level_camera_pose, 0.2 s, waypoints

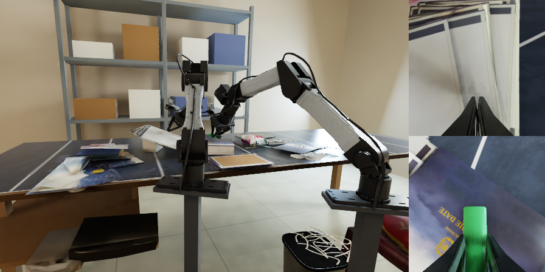R 52 188 1038, -36 79 50, 80 -1 60, 23. L -166 175 1098, -74 66 6, 14 6 99, 5. Camera 275, 0 19 98, 100 -1 0
R513547509464579550580499560023 L459544525426566506514506599005

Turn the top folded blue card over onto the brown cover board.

R511547509463578551580500560012
